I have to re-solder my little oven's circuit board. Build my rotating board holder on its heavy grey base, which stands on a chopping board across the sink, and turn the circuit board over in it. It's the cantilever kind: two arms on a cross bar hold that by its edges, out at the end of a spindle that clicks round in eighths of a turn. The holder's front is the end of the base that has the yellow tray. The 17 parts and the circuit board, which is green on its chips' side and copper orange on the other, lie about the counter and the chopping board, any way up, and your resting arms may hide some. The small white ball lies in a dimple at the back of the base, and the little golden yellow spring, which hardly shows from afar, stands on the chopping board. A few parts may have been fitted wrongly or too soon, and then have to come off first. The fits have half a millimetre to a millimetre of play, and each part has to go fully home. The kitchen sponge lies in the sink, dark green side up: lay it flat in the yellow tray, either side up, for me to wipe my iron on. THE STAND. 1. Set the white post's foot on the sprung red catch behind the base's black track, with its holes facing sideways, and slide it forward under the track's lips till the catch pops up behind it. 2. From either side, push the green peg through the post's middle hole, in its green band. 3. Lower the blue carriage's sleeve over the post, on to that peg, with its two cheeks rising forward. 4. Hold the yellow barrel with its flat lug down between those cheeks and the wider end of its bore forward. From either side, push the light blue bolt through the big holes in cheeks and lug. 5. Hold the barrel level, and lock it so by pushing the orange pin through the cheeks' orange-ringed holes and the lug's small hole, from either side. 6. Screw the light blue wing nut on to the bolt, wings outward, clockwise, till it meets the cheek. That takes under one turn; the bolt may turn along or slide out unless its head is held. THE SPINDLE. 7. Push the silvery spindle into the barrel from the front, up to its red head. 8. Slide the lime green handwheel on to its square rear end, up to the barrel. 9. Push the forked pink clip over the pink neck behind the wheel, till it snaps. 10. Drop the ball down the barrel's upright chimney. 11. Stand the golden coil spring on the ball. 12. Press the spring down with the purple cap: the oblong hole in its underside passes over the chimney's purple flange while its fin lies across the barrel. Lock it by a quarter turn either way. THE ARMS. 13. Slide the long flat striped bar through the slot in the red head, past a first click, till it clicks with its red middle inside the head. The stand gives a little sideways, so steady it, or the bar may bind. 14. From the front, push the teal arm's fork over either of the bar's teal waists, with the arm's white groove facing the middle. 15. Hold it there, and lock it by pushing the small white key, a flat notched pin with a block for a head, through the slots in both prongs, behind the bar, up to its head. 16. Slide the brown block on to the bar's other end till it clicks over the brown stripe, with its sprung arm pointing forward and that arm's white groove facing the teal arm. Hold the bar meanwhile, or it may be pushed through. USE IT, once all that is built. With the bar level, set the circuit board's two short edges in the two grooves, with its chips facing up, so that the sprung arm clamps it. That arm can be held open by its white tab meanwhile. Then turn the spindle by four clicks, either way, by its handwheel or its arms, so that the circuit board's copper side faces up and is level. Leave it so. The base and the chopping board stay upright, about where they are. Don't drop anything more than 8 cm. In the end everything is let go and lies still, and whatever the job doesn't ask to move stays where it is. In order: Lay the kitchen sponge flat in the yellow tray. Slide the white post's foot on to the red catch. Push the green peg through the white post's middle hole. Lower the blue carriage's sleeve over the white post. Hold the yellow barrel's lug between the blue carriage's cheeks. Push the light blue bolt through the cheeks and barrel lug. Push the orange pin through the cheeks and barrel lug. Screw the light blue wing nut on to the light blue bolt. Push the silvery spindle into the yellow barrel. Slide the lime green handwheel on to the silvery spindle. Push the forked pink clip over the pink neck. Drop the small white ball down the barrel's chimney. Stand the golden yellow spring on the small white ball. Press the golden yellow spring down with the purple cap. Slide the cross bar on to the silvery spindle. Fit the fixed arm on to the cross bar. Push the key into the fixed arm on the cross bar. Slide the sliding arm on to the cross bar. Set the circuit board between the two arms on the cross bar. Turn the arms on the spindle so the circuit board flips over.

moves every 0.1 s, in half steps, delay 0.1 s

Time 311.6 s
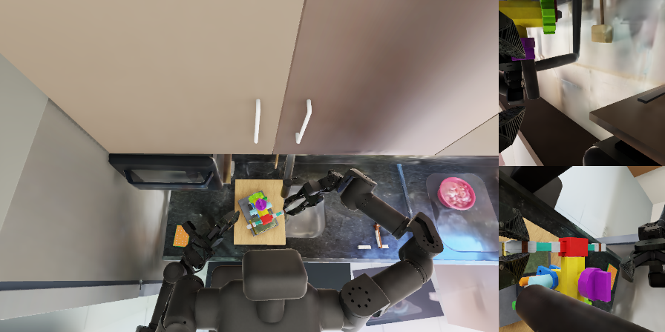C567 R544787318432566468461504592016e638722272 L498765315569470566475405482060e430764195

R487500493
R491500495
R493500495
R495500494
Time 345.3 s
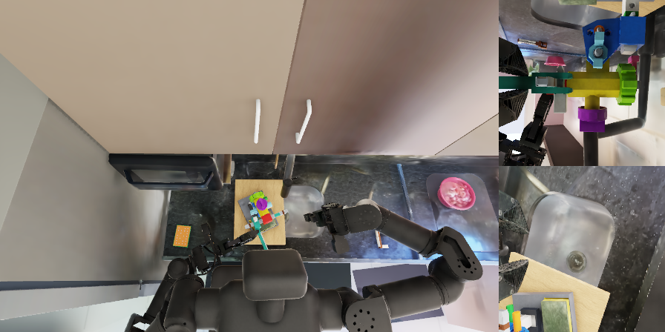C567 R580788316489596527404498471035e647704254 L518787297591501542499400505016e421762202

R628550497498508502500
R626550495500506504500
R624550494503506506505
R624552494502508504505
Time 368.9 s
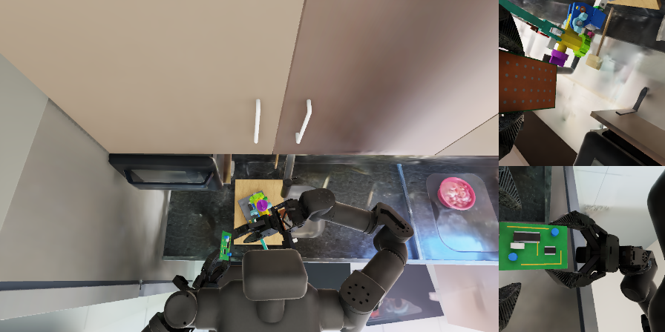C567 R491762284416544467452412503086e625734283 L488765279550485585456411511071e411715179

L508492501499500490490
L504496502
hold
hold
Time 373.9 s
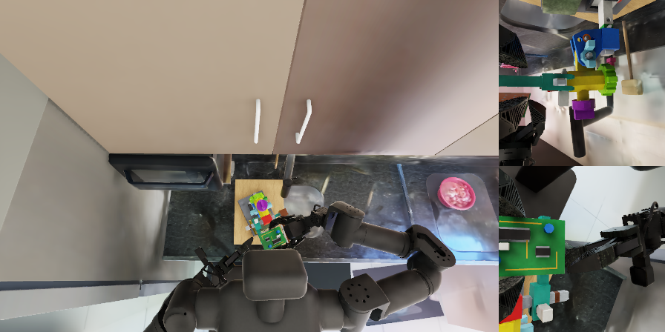C567 R529785288436574479461491591070e643721262 L513788291573500568503400497037e416746189

R508518499490502517490
R506514501493502509490
R504508500
hold
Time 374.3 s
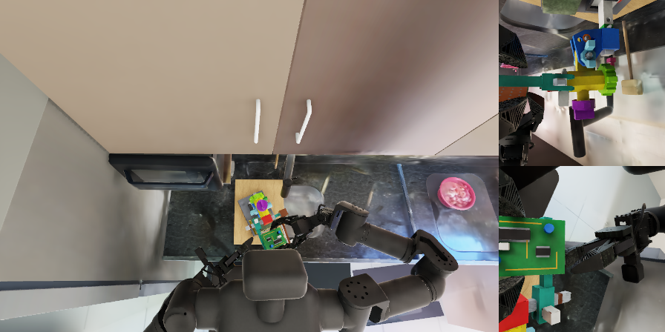C567 R530787289430567476462493592070e645722258 L513788291573500568503400497037e416747189

hold
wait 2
L516502515502500502500
L531502529504500502500
L531498531
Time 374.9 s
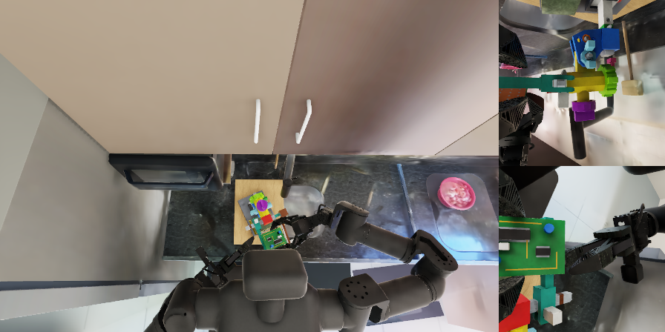C567 R530788289430567476462493592070e645722257 L515788293573500568504400495037e418749189

L527496525
L516498515
L507498505
L500502500500502500463
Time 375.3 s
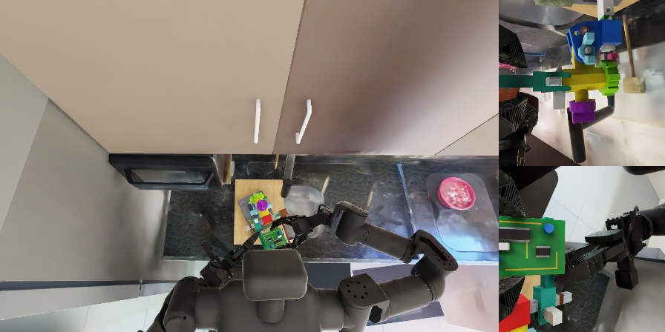C567 R530788289430567476462493592070e645722257 L519788296573499568503400495037e421754191

L500502500500502500463
L500500502500500500472
L500500502500500500485
L498500500500500500485
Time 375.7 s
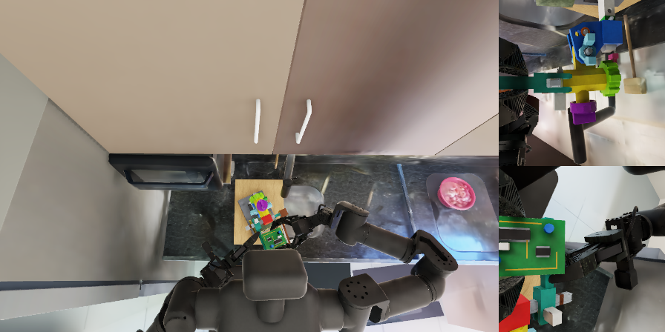C567 R530788289430567476462493592070e645722257 L519788296574499568503400495016e420754191

L498500500500500500485
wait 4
R502502502
R502504504502500498490
R504506504
R504506504504498498490
R502502502
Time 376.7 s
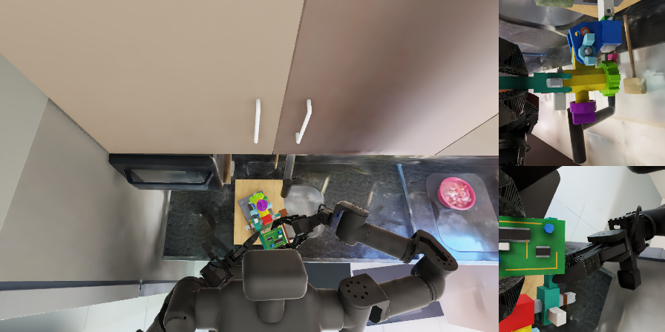C567 R531789289431568476461493592070e645722257 L519788296574499568503400495016e420754191

R502502502502500496490
R504502504503500494490
R505502506503500492490
R507502505503500492490
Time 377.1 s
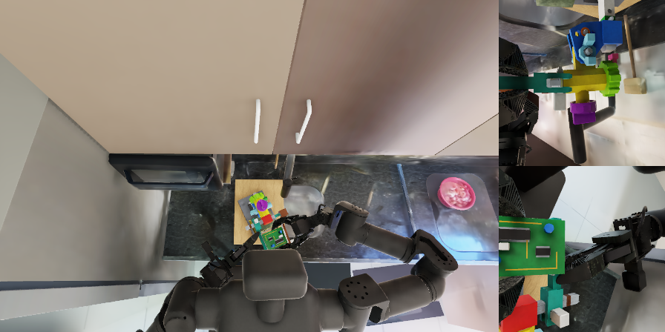C567 R532790289434571477461493592070e645722258 L519788296574499568503400495016e420754191

R503500506
R505500506506500495490
R507502505505502491490
R507504507505502489490
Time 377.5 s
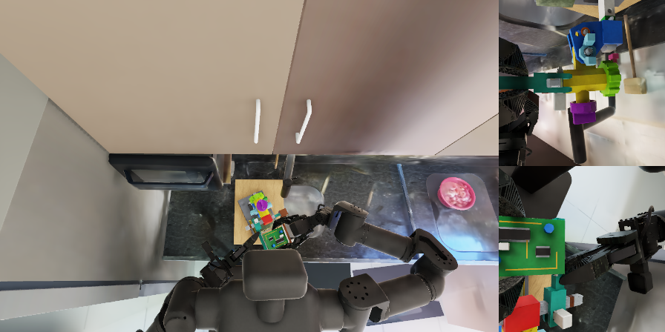C567 R533790290437574479461493592070e645722259 L519788296574499568503400495016e420754191

R505502506505500493490
R505502506505500493490
R507504507505502489490
R507504507505502487490
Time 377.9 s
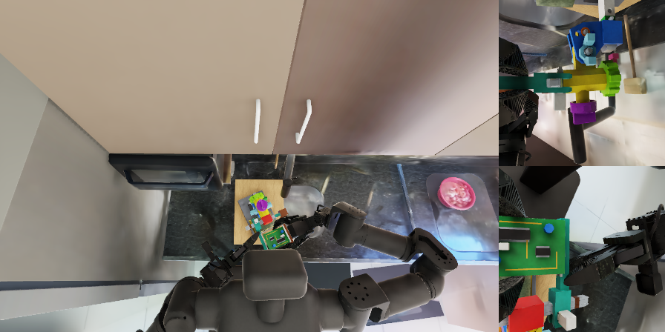C567 R534791290441578481461493592070e644722260 L519788296574499568503400495016e420754191

R507506507507500485490
R505508508509500485490
R503504506507500491490
R503504506507502489490
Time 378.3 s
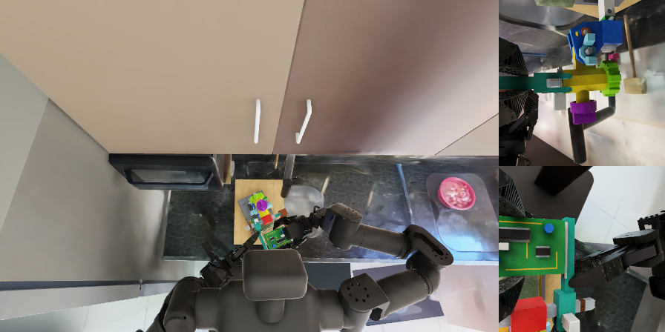C567 R535792290448584484460493591070e642723264 L519788296574499568503400495016e420754191

R505508508507504485490
R501506506508502483490
R503506506508500483490
R500502504505500491490
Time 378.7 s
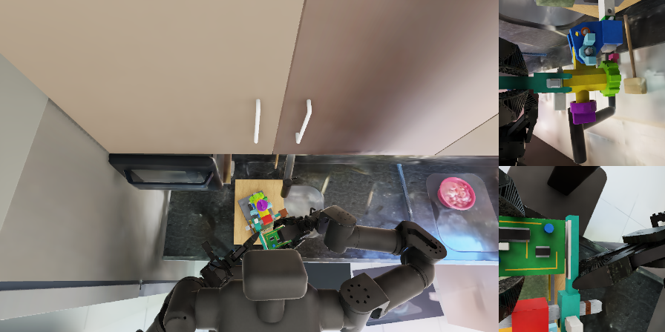C567 R536794291457590488460493592070e640724268 L519788296574499568503400495016e420754191

R498500504
R503500506
R503500506
R503500506
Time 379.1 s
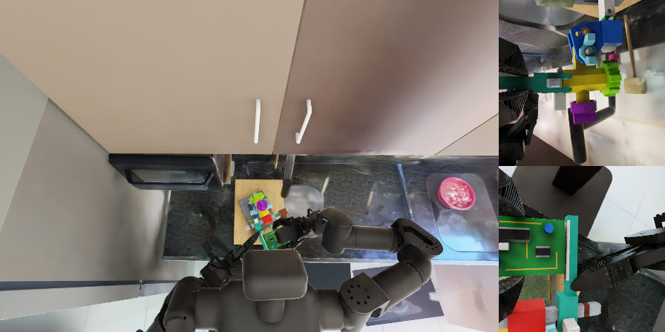C567 R535794291458590489460493591070e638725270 L519788296574499568503400495016e420754191

R503500506
R503500506
R502500504
R502500504
R502500504
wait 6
R496500500
R494500501
R490500499
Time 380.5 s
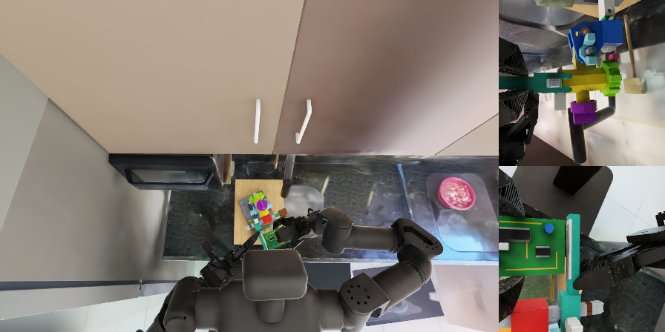C567 R535794291458590489461493592070e638725271 L519788296574499568503400495016e420754191

R490498499
R490498497502500500490
R490498497
R491498495
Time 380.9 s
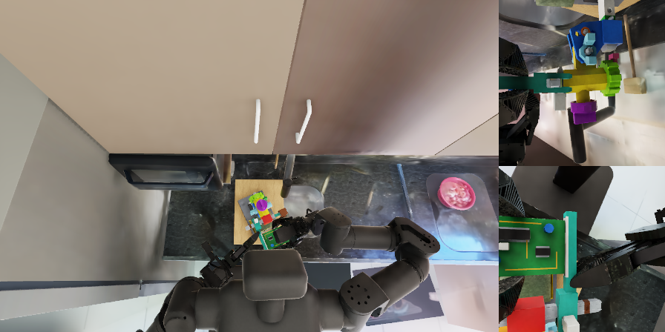C567 R534794292459591491462492592070e637725272 L519788296574499568503400495016e420754191

R493498495
R495500494
R495500494
R495498494
R495500494
R496500496
R498500496
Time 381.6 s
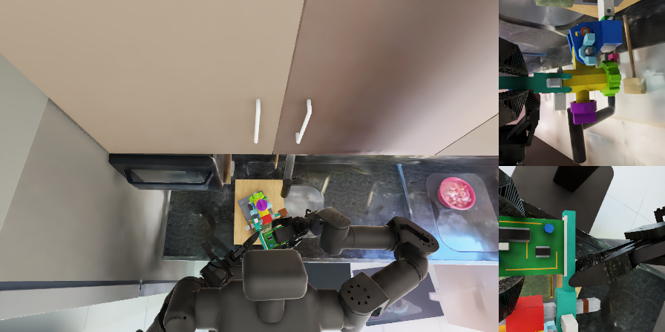C567 R534794292458591491461491592070e637726273 L518788296574499568503400495016e420754191

hold
hold
hold
R500500498500500502514 L502500500502500500515
R500500500500500502512 L502502500502500500515
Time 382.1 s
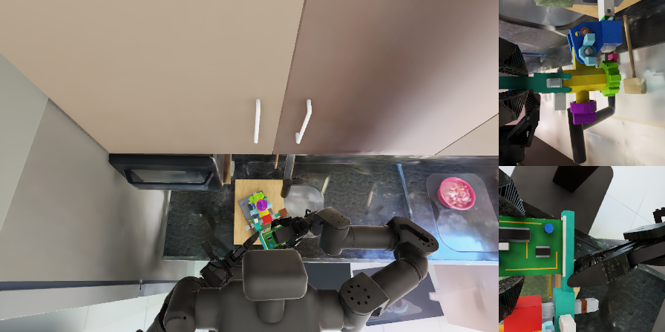C567 R533794291458590491461491592070e637726273 L518788296574499568503400494016e420754191

R500500500500500500510 L502502500500500500513
R500500500500500500505 L502500500500500500506
hold
hold
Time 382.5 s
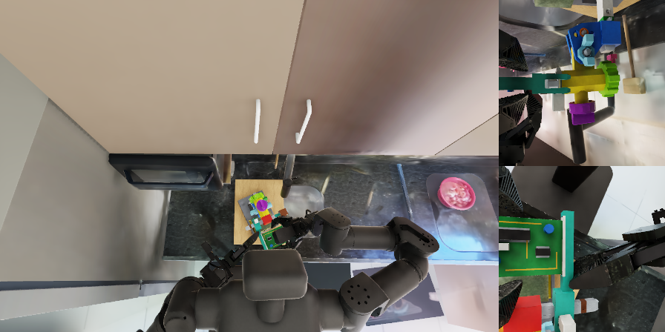C567 R533794291458590491461491592080e637726272 L518788296573499568503400494029e421754191

hold
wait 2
R506488501 L489500491
R512476503 L480500480
R519462506500502502500 L462502466
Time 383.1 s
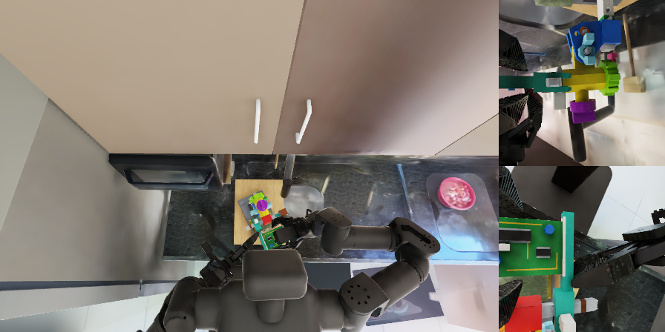C567 R535792291458590490461492592080e638724271 L517788295573498568503400494029e419751190

R521454510 L451502455
R524454520497506510492 L444506447
R523456524492508517492 L442506444
R533464533488514523482 L451506453
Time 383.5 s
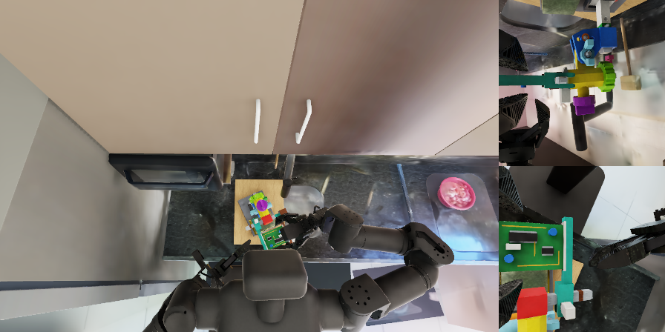C567 R538782293451586488464492593076e643719263 L507788286573497568503400493029e413742188

R534468535487514527486 L462506464
R546474538483518534477 L480504480
R550474537482518538483 L491504493
R560490538480518540474
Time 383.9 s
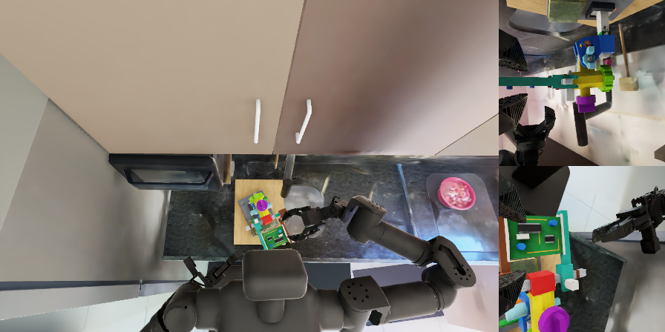C567 R543774299429569485473493596053e648713251 L502788281573498568503400494029e410735186

R564500534480516544481
R563526530481516548471
R559546526483516548479
R535572525483514548476
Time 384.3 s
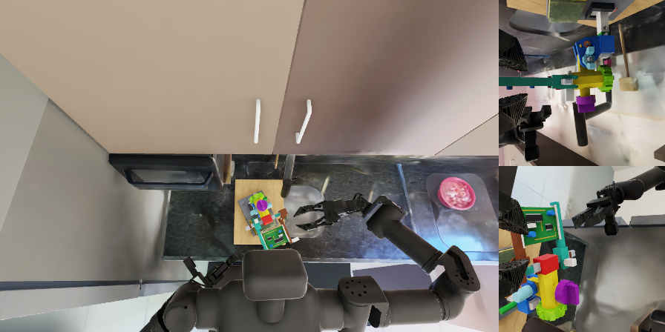C567 R554775306408538487484495599023e648717247 L502788281573498568503400494029e410735186

R515586527483514550485
R489588529485516546484
R471588533486516542491e434642525
R452564527489512533500e435620515
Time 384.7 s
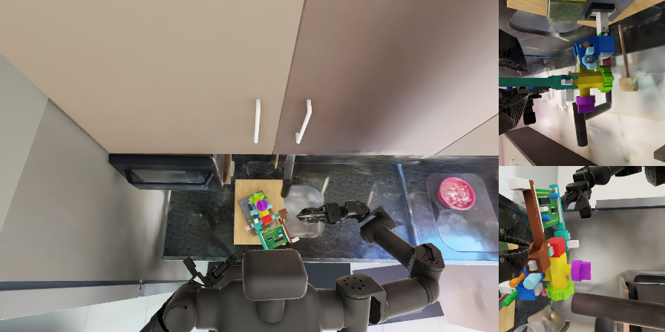C567 R556787313401509494494500600002e642734253 L502788281573498568503400494029e410735186

R442548522490512525500
R443526512495508515500
R446514507499504506500
R462506500
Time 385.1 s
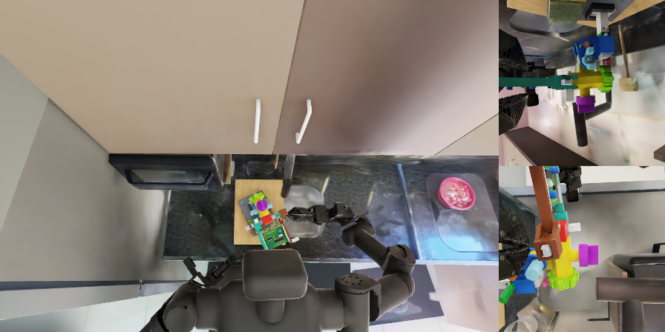C567 R546795317400494502502504600000e633750255 L502788281573498568503400494029e410735186

R474502499
R486500499
R492500499
hold
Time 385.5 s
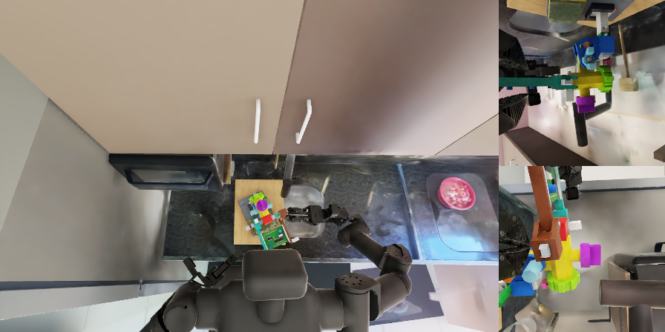C567 R542796317400494502502504600000e631751256 L502788281573498568503400494029e410735186

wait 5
R500494500
R500488502
R504482504
R508478503
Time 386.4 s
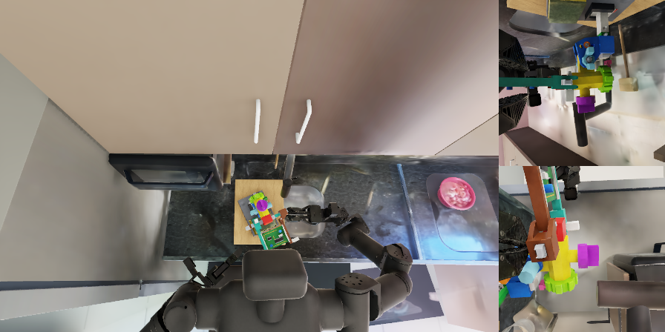C567 R541794317400494501501504600000e632750256 L502788281573498568503400494029e410735186

R509472505504502496500
R509466507503506492500
R506460503505506491500
R506458501505504493500
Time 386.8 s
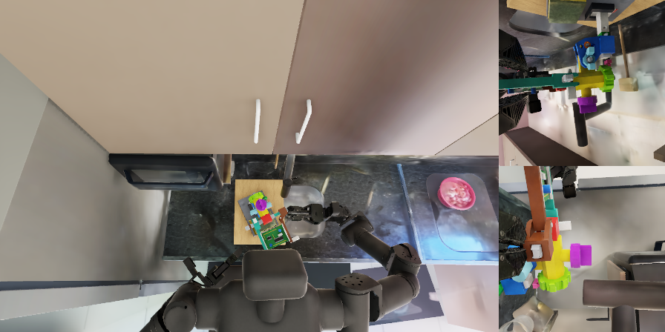C567 R542790317400498504504503600000e636745255 L502788281573498568503400494029e410735186

R502460500505504493500
R498462500505506491500
R496464496505506491500
R494464497505504493500
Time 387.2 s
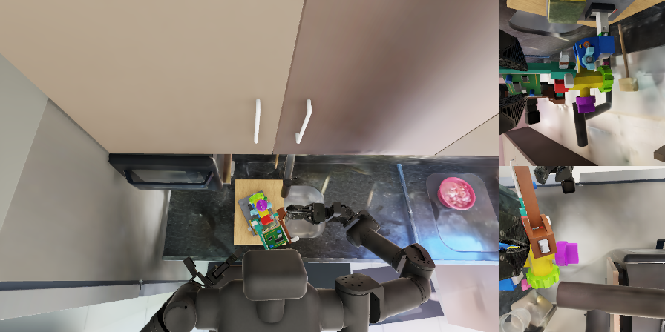C567 R541782317400504508508500600000e642737252 L502788281573498568503400494029e410735186

R489466495505502491500
R487466493505502489500
R487466491507502489500
R483466492507502489500
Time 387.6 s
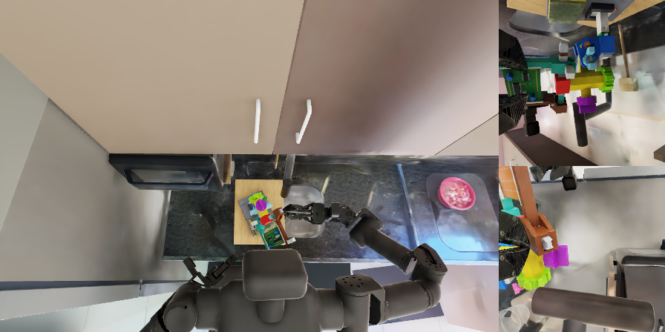C567 R538777316401511511510496599000e645730250 L502788281573498568503400494029e410735186

R479468490507502489500
R477470488509500487500
R477474486509500487500
R475476488507502489500
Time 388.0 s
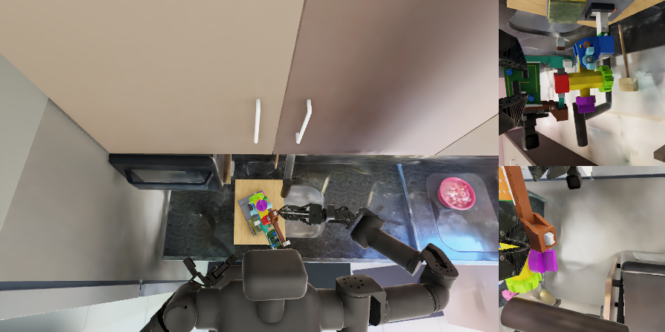C567 R534772314403519513511490599000e647724248 L502788281573498568503400494029e410735186

R475480486507500489500
R473482487507500489500
R473486489507500489500
R470488485507498489500
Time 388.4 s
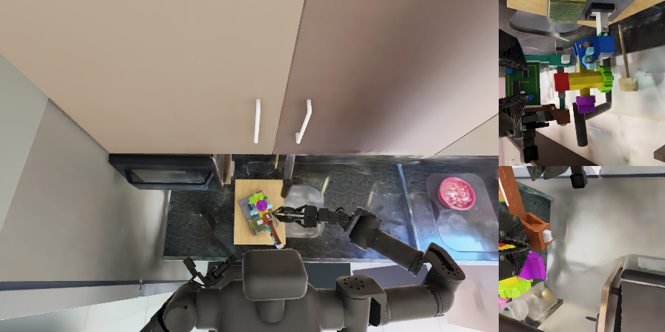C567 R528770312405527515511485598000e648721248 L502788281573498568503400494029e410735186

R468490481505496489500
R468492481505494489500
R466496483505494489500
R466498485505496489500
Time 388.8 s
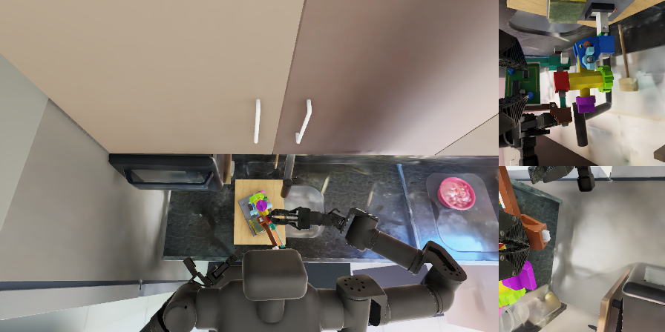C567 R523770309407535513507482598000e648721249 L502788281573498568503400494029e410735186

R466500485505496489500
R468502485505496491500e491526511
R468506485505496491500e489530513
R470514483503498490500
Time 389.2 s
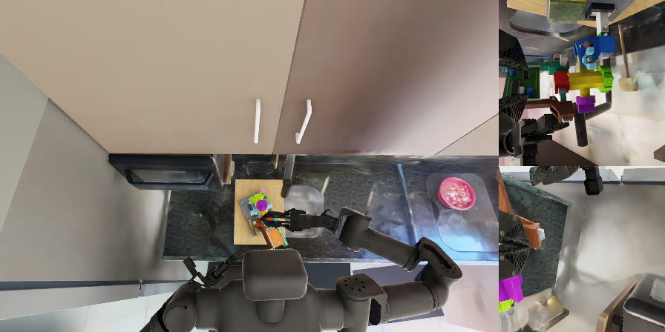C567 R517771307410541513504478597000e646723252 L502788281573498568503400494029e410735186

R470516483503498490500
R472516485503496490500
R474518484503496490500
R475520486505496489500
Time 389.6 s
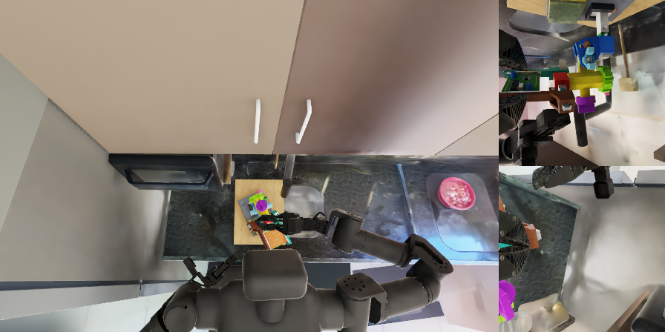C567 R512775304414549513501475597000e643729256 L502788281573498568503400494029e410735186

R477522486503496492500
R479524488503496492500
R485524491503496490500
R487520493503496492500
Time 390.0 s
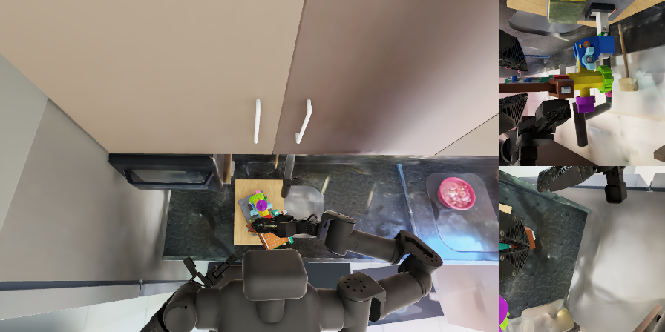C567 R509781302418555513496473596000e640733260 L502788281573498568503400494029e410735186

R489512495
R493510495500500496500
R498506498
hold
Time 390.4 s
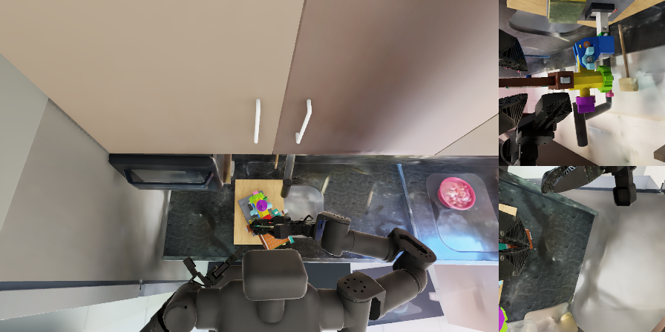C567 R507783302419558513495472596000e638735263 L502788281573498568503400494029e410735186

hold
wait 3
R512486499
R522472500
R541460506502500500514
